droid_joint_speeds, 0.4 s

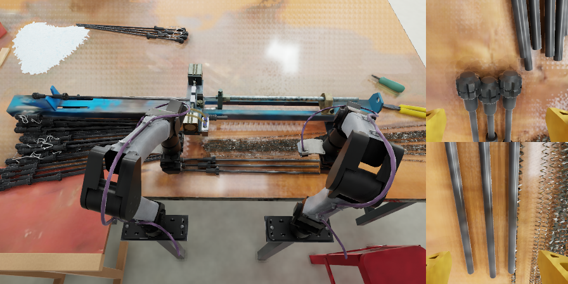R joints -25 88 54 -57 -2 -114, 223 -326 48, 0 5 -100, 100 -2 0, 67. L joints -15 81 49 -56 -2 -104, 220 178 58, 4 2 -100, 100 0 4, 76. Camera -173 40 854, 50 1 -87, 1 -100 0

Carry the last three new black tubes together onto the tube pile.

[-0.07, 0.04, 0.00, 0.05, 0.00, -0.06, 0.27, -0.08, 0.03, -0.02, 0.05, -0.02, -0.07, 0.17]
